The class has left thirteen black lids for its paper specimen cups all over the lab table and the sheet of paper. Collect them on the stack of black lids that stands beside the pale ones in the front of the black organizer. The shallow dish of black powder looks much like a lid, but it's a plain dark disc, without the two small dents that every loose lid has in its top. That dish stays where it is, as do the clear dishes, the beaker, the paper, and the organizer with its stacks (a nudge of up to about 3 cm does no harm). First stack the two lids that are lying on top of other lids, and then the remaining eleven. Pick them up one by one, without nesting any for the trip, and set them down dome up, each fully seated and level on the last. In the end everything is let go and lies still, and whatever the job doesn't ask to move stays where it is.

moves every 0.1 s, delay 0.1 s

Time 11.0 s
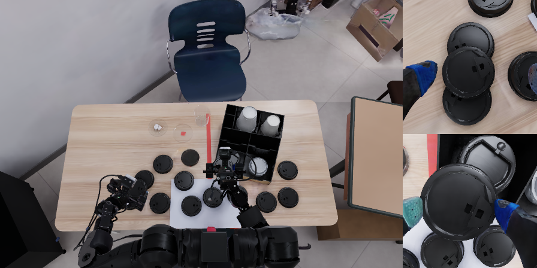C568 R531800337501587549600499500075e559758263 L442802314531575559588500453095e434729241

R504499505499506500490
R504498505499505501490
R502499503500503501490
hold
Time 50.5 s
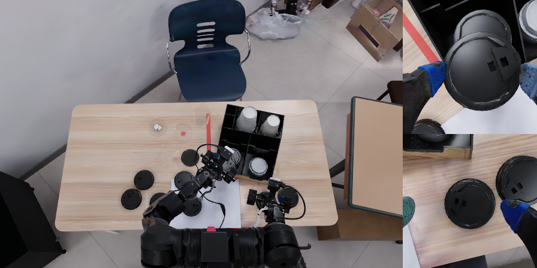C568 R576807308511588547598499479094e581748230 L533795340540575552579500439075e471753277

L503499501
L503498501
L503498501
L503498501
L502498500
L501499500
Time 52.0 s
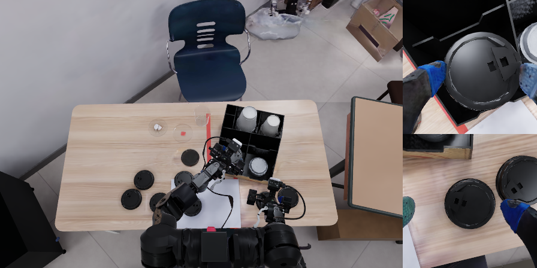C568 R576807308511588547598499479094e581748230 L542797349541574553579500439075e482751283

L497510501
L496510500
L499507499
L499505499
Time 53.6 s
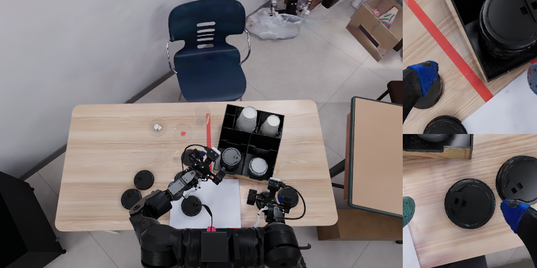C568 R576807308511588547598499479094e581748230 L520799341544572553576501436092e459749276

L467507487501502499500
L468507487501502499500
L470508486
L473507488500502499500
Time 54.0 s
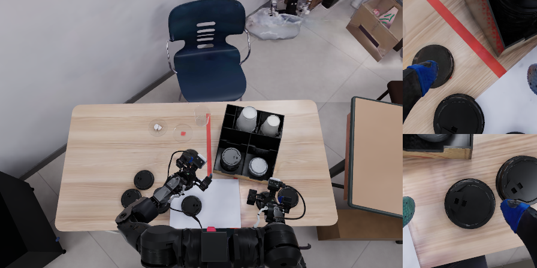C568 R576807308511588547598499479094e581748230 L508802335547571553574501433092e450747270

L480504491
L483504493500501500500
L485503494
L486503495500500500500
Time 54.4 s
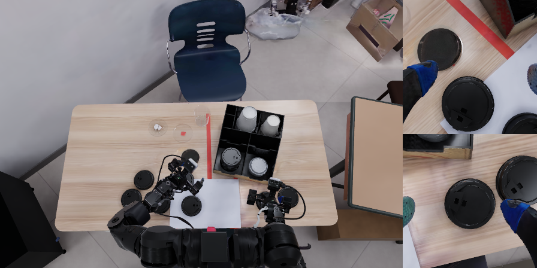C568 R576807308511588547598499479094e581748230 L501804332549570552572500431092e445744266

L488502496501500499500
L491502496
L491503496
L491502497499501500500
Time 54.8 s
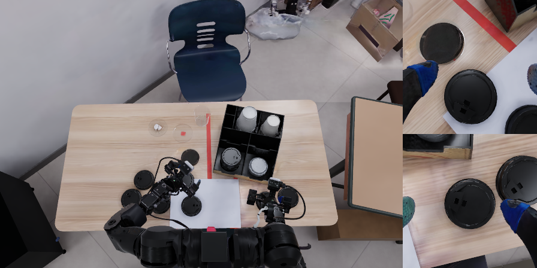C568 R576807308511588547598499479094e581748230 L498805330551568553572500431092e443743264

L489502497
L490502498e498500494
L493502498e499501495
L496502499
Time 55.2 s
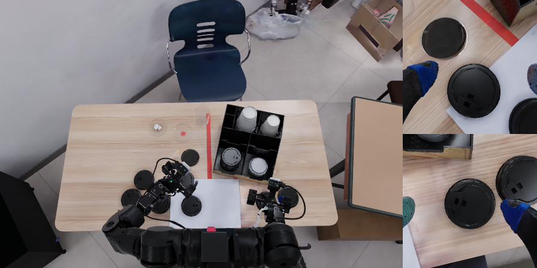C568 R576807308511588547598499479094e581748230 L495805329551568552571500430092e442742263

L498500499
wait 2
L494508498
L491515496
L490522494
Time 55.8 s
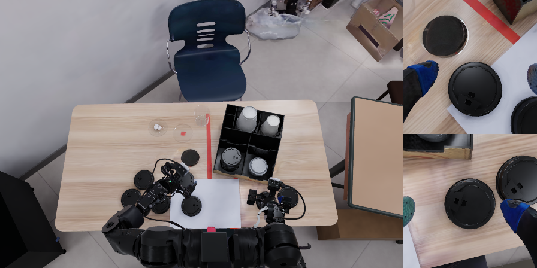C568 R576807308511588547598499479094e581748230 L493807329551568552572500430093e443743262

L494524494
L497523495
L499520496499500501500
L501515498
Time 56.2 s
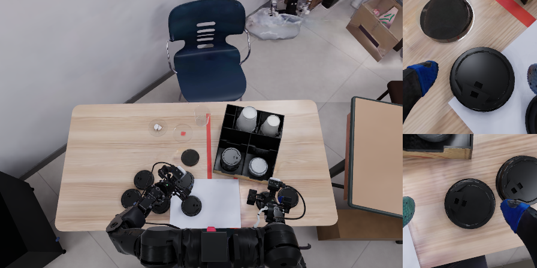C568 R576807308511588547598499479094e581748230 L490815328550568553572500431093e445745263

L502514498
L501511498
L501508498
L501504499500500500468
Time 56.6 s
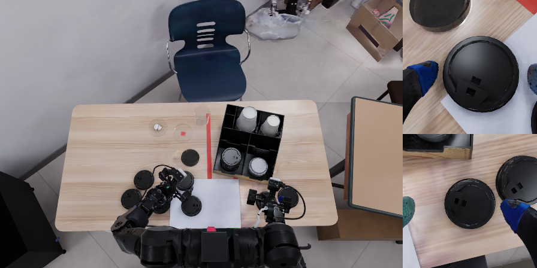C568 R576807308511588547598499479094e581748230 L490820327550569552572500431093e448747263

L502502500500500499468
L503500500500501499482
L502500499500501500488
L506488501500500500488
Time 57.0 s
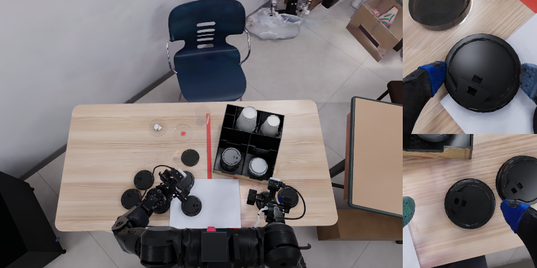C568 R576807308511588547598499479094e581748230 L490821327550569553573500431074e448747263

L510476502500500500488
L509480503
L502491503
L498499501
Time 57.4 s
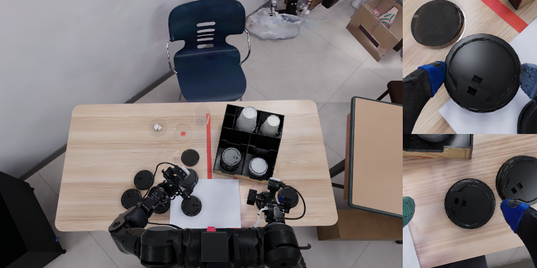C568 R576807308511588547598499479094e581748230 L494814328552568552571500430074e446746263

L497500501
L497500501
L497500501
L498500501
hold
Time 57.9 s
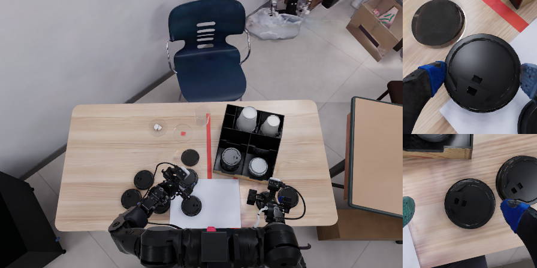C568 R576807308511588547598499479094e581748230 L494814328551568552572500430074e446746263

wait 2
L508491504500498500490
L516483507500496500490
L527477510501496499490
L530478510501495499490
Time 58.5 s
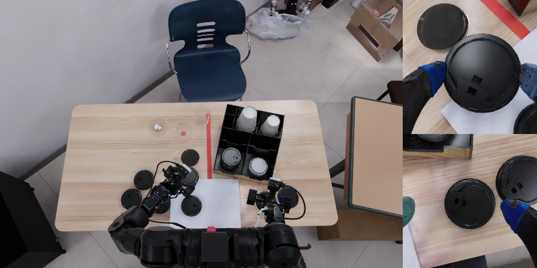C568 R576807308511588547598499479094e581748230 L495812330546570554575501434074e446746263

L535478510501495497490
L534477512501496498490
L532478512501496499490
L533478512501496498490
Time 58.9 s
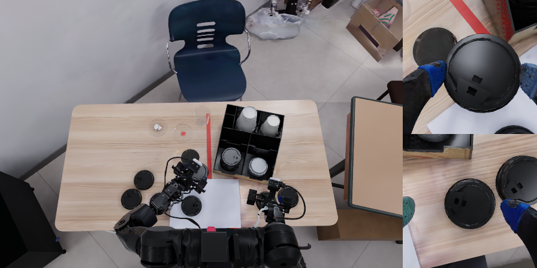C568 R576807308511588547598499479094e581748230 L506805333542570558581500441074e451749265

L533479511501496498490
L533478511502496499490
L531480510501496499490
L529484508501497499490
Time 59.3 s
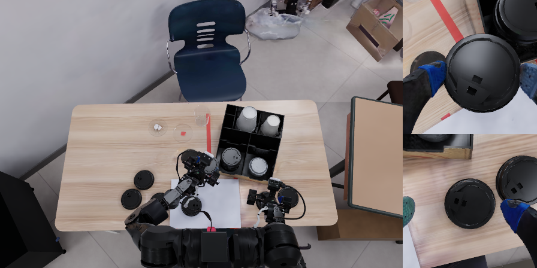C568 R576807308511588547598499479094e581748230 L517797339537569562586500448074e458751270

L522488506501498500490
L519492505500499500490
L516495505500498500490
L515496504e515504502
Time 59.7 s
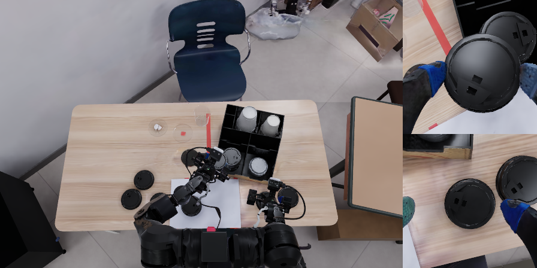C568 R576807308511588547598499479094e581748230 L525792342535569564588500452074e465753274

L512497502
L510497502500499499490
L507498501
L506501501
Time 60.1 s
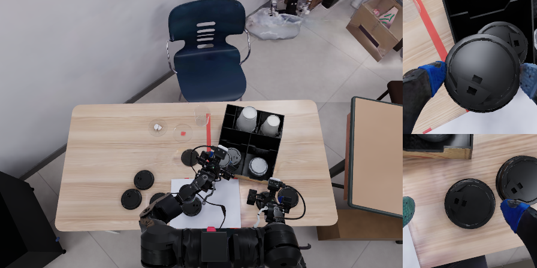C568 R576807308511588547598499479094e581748230 L529791343535569564588499453074e469754275

L505505501501499500490
L506506501
L506503501
L504501501
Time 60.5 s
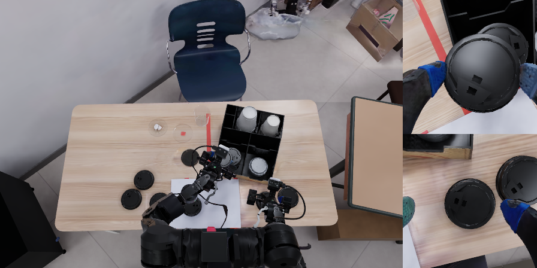C568 R576807308511588547598499479094e581748230 L530792344533569565589500455074e470754275

L504499500
L505498499
L505498499
L504498500
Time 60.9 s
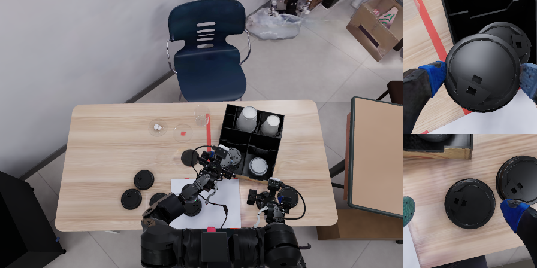C568 R576807308511588547598499479094e581748230 L530793344533569565589500455074e471754275

L503499500
hold
hold
hold
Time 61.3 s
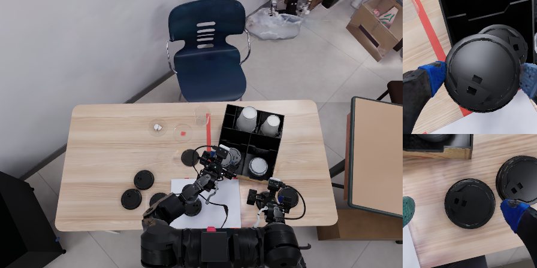C568 R576807308511588547598499479094e581748230 L530792344533568565589500455074e471754276

hold
L508501504
L516501509
L521501512
L522502514
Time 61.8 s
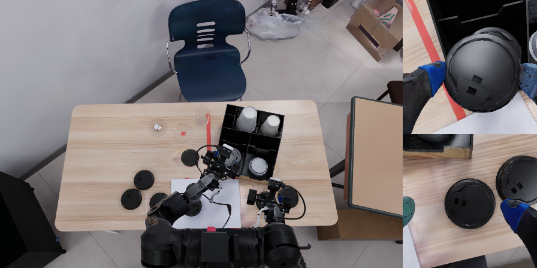C568 R576807308511588547598499479094e581748230 L535794345534569565589499455074e475754277

L515508510
L508511506
L501513502
L500511501
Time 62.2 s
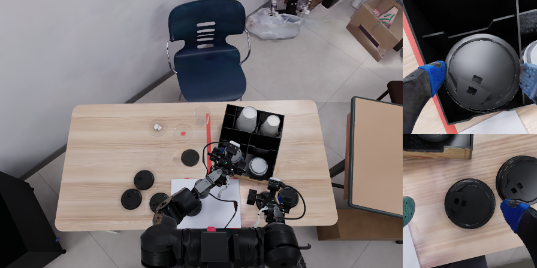C568 R576807308511588547598499479094e581748230 L540796349533568565589500455074e482753280

L500509500
L500509499e500497505
L500506499e499497506
L498503502
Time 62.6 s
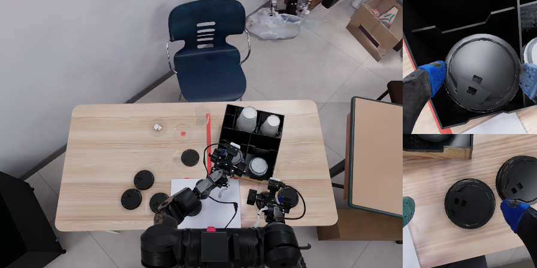C568 R576807308511588547598499479094e581748230 L542800348535568564589499454074e483753280

L496501503500499501520
L497501501500499501520
L493491495500499500514
L488482489
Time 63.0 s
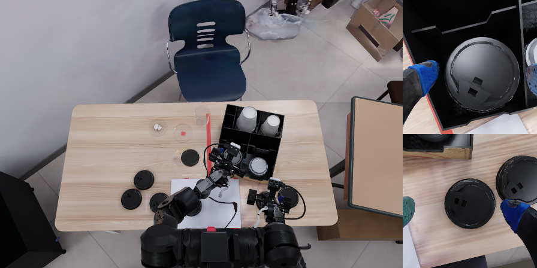C568 R576807308511588547598499479094e581748230 L541799349534568565589500454092e482752281

L484486483
L483496477
L479505473498499501500
L477505473
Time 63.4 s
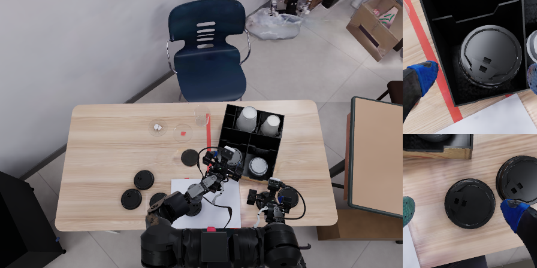C568 R576807308511588547598499479094e581748230 L534795343533568566589500455093e473754277

L477507472
L477508472500499500500
L478507473e482504469
L478507473500499500500e484502467
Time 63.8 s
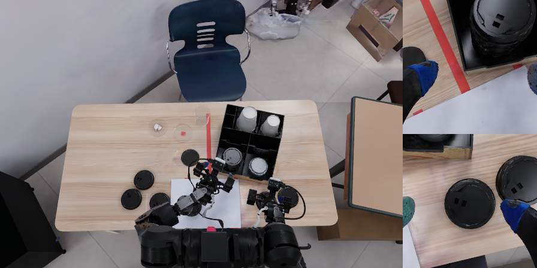C568 R576807308511588547598499479094e581748230 L526798333532568566590500456093e464755270

L476507474
L475506475500498500500
L476506475
L476507475500498500500e486493469
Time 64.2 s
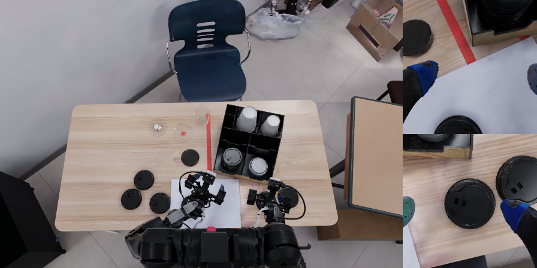C568 R576807308511588547598499479094e581748230 L517801320531568566590501457093e457754256

L476507476e488492468
L479506478499498500500
L484504485
L487502489
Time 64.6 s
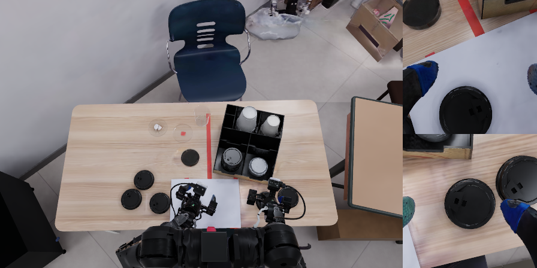C568 R576807308511588547598499479094e581748230 L509804311530569566591501459093e452751246

L488502490
L489503490e497495485
L491502493e500497485
L492502494500498500500
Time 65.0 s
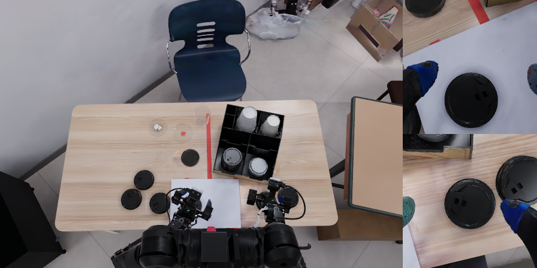C568 R576807308511588547598499479094e581748230 L504805307529569566591501459093e449748242

L495500496
L494500496
L493500496
L492501496
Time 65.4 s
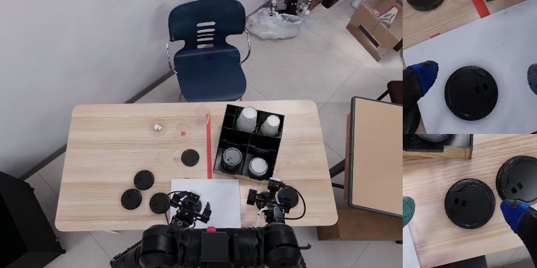C568 R576807308511588547598499479094e581748230 L504806304529569567591500460093e449747239

L495501497
L497500500
L498499501
L498499501
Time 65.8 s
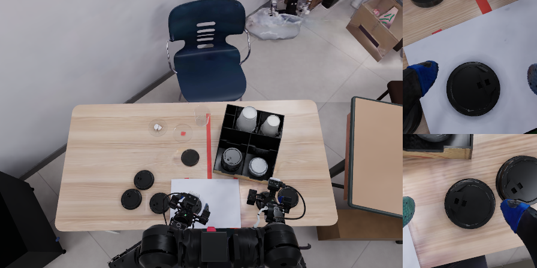C568 R576807308511588547598499479094e581748230 L502806303529568567592501460093e448746238

L498500501
L498500501
L498500501
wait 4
L496507497500499500500
L493514493
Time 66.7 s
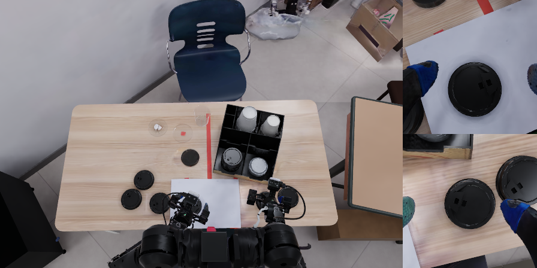C568 R576807308511588547598499479094e581748230 L502806304529568568592501460093e448746238

L492522490499498500500
L493524491499497500500
L497522494
L500519497
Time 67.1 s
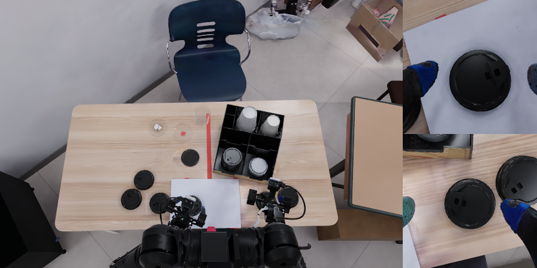C568 R576807308511588547598499479094e581748230 L498813301527568568593501463093e450747236

L501515499
L502514499
L503510501
L503507501
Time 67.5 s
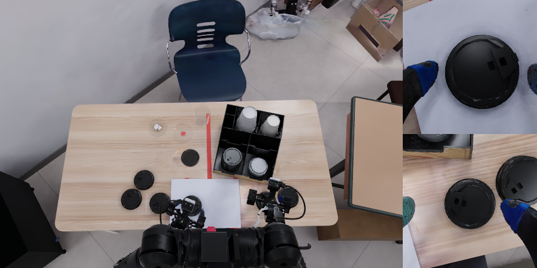C568 R576807308511588547598499479094e581748230 L497820299526569568593501463093e452749236

L503503501500500499468
L504501501500500499468
L504500501500501499481
L504500501500501499487
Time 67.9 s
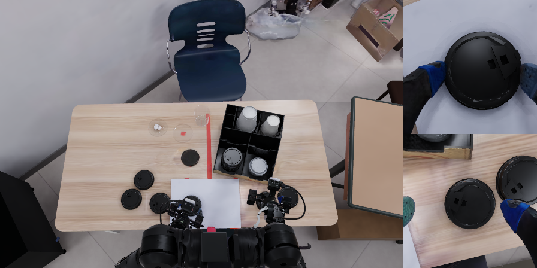C568 R576807308511588547598499479094e581748230 L497821299526569568593501464075e453749237

L506488505500500499487
L509476509500500500487
L508479508
L503492503
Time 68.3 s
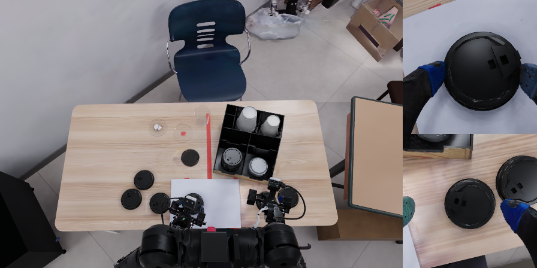C568 R576807308511588547598499479094e581748230 L500816302526569568593500464075e452749237

hold
hold
L506493507500503500490
L512485515500505500490
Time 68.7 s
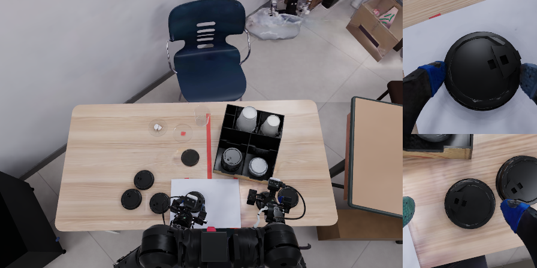C568 R576807308511588547598499479094e581748230 L500815302527569567593500464075e452749238

L519478524501505500490
L522478525501506499490
L523479525501506499490
L524481525501506499490
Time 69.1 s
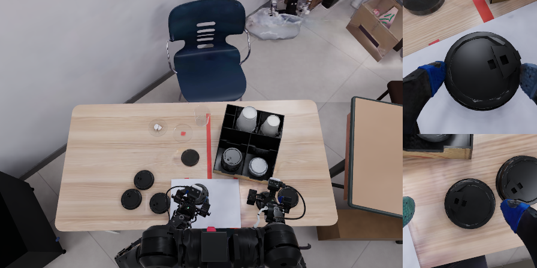C568 R576807308511588547598499479094e581748230 L505808311530570565591501458075e452751244

L525481525501506498490
L524481525501506499490
L523481525501506499490
L524482525501506499490
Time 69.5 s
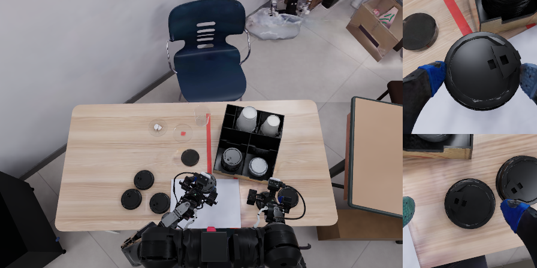C568 R576807308511588547598499479094e581748230 L514801321535569563587500451075e456754253

L523482525501506500490
L523483524500506500490
L522485523500505499490
L520487520500505499490
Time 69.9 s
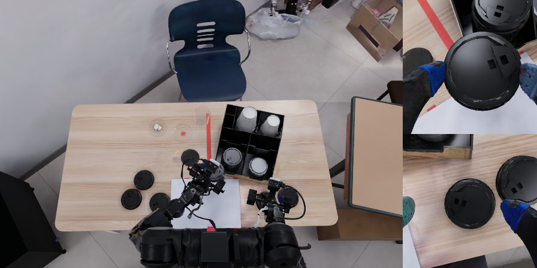C568 R576807308511588547598499479094e581748230 L522794332540568561583500445075e461755263

L515491515500504500490
L512494513500503500490
L511497510499503500490
L510497508
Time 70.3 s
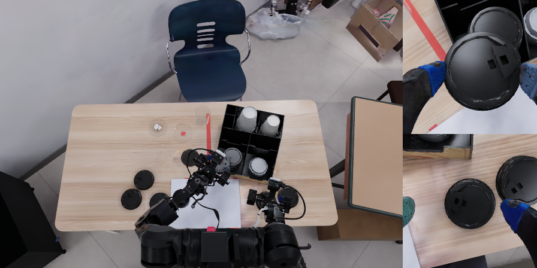C568 R576807308511588547598499479094e581748230 L527790338543568559581500441075e465755269

L509498507500502500490
L508498505
L506499502
L506502501500503500490
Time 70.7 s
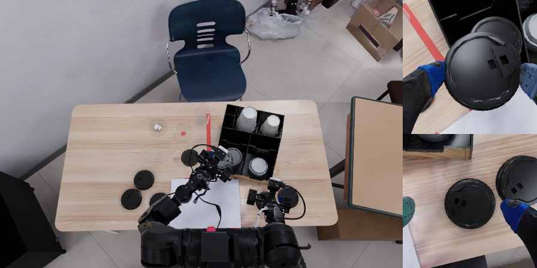C568 R576807308511588547598499479094e581748230 L529790341543568559580500440075e468754272

L505505501500503500490
L505506502
L506504501
L505502500
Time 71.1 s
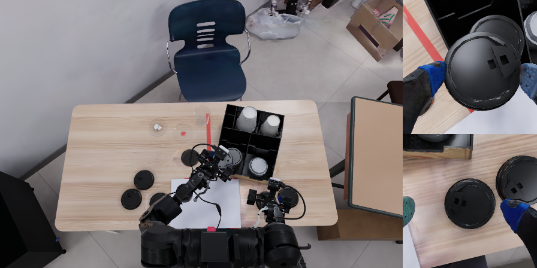C568 R576807308511588547598499479094e581748230 L530792342544569558579500439075e469754273

L503500500
L504499500
L504498500
L504498499
L504499499
L503499500
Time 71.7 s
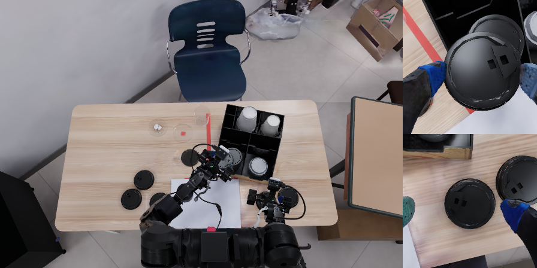C568 R576807308511588547598499479094e581748230 L530792342544569557579500439075e469754273

L502499500
hold
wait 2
R503508497 L508500505
R506515494 L515501509
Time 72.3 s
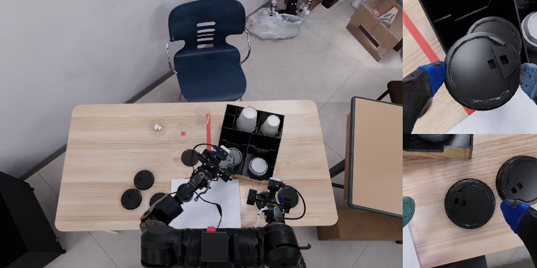C568 R576807308511587548598499480094e581748230 L532792342545569557579500438075e470754274

R508523491 L521501513
R508526491 L521504515
R505524494 L515508511
R502520497 L507511506
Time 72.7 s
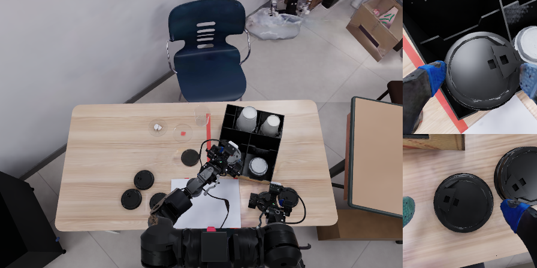C568 R579815305511587548598499480094e580748230 L540793347546568557579499438075e477753279

R500516500 L500514502e501496506
R498514500 L499512501e499496506
R498511500 L497509502
R498508500 L495509502
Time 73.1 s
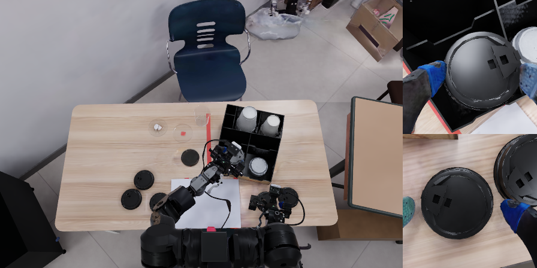C568 R580821305512587547598499479094e579750231 L542797348546568557578499437075e480752281

R499504501501499500468 L497506501
R498502500500499500468 L498505500
R498501500500499500481 L499502500499500500520
R498501500500500500488 L500501500499500500520
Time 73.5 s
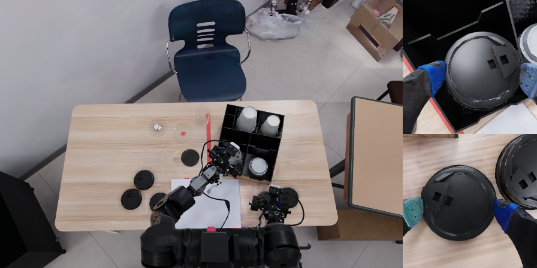C568 R580822305511587548598499479075e578750232 L541799348545569557578500438077e479752281

R498491500500500500488 L494491497500500500514
R498482500500499501488 L488481494e478497501
R499485502 L490486496e482497502
R503493501 L495496499
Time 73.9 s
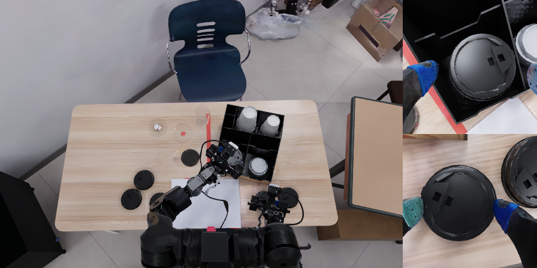C568 R578819305509587548598500481075e579749231 L539795347546568557578499438093e476752281

R502498500
R503499500
R503499501
R503499501
R502499501
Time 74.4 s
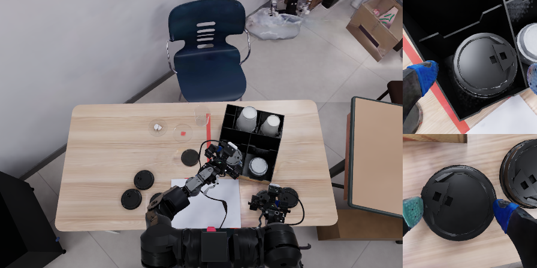C568 R578818305509587548598500481075e579749230 L539795347546568557578500438093e474752281

hold
R499491503500499499490 L489499494
R497482505500498499490 L478499488
R493477510501495500490 L471502485
